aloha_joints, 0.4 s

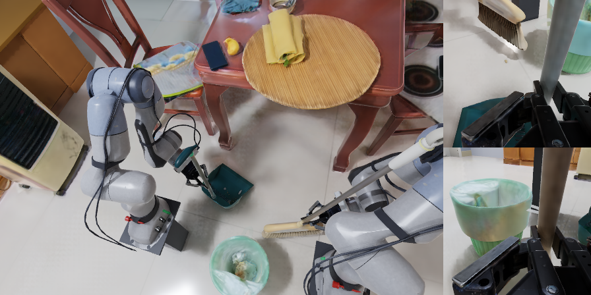R joints -35 57 15 -140 36 122 0, 162 -239 289, -46 86 -20, 88 48 3, 19. L joints 8 39 -6 -150 -71 130 10, 210 226 290, -31 -78 -54, -93 38 -2, 19. Camera -182 -162 1498, 43 27 -86, 30 -94 -15
[0.142, 0.682, -0.108, -2.615, -1.235, 2.273, 0.170, 0.21, -0.619, 0.994, 0.270, -2.445, 0.626, 2.138, -0.005, 0.22]

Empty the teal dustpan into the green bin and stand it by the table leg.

[0.146, 0.632, -0.097, -2.637, -1.177, 2.226, 0.108, 0.00, -0.608, 1.214, 0.236, -2.272, 0.584, 2.151, -0.046, 0.00]
